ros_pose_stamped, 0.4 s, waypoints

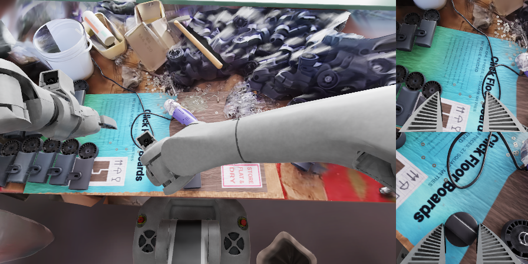R 446 85 26, 24 20 -95, 65 -76 0, 58. L 514 250 166, 30 8 -95, 26 -96 0, 79. Camera 268 -44 700, 41 2 -91, 2 -100 -1
right_pose: {position: {x: 0.4455, y: 0.0846, z: 0.0260}, orientation: {x: -0.926, y: -0.344, z: -0.148, w: 0.056}}
right_gripper: {position: 0.0583}
left_pose: {position: {x: 0.5136, y: 0.2497, z: 0.1656}, orientation: {x: -0.979, y: -0.131, z: -0.156, w: 0.022}}
left_gripper: {position: 0.0790}

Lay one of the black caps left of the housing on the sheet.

right_pose: {position: {x: 0.4459, y: 0.0851, z: 0.0254}, orientation: {x: -0.926, y: -0.344, z: -0.148, w: 0.055}}
right_gripper: {position: 0.0778}
left_pose: {position: {x: 0.5139, y: 0.2497, z: 0.1655}, orientation: {x: -0.979, y: -0.132, z: -0.156, w: 0.022}}
left_gripper: {position: 0.0801}
